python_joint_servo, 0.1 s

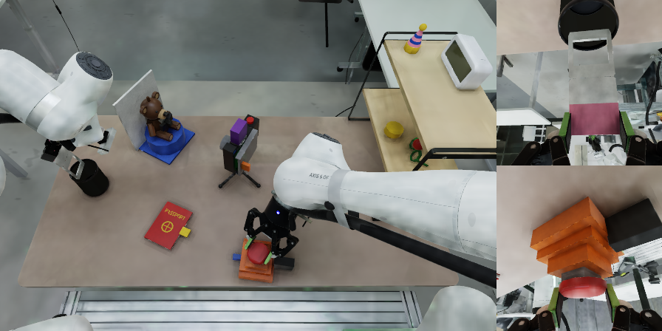R joints 70 -9 -31 -142 41 119 54, 234 -36 88, -50 40 -77, -62 -78 0, 56. L joints 18 -14 -21 -129 37 108 72, 473 506 210, -1 64 -77, -100 0 1, 57. Camera -2 3 879, 53 -2 -85, 0 -100 2
right.servo_j([1.226, -0.151, -0.535, -2.482, 0.710, 2.074, 0.938])
right.gripper.move(0.056)
left.servo_j([0.308, -0.244, -0.369, -2.243, 0.643, 1.881, 1.263])
left.gripper.move(0.057)

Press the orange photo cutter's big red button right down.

right.gripper.move(0.016)
left.servo_j([0.304, -0.221, -0.376, -2.275, 0.663, 1.920, 1.215])
left.gripper.move(0.018)
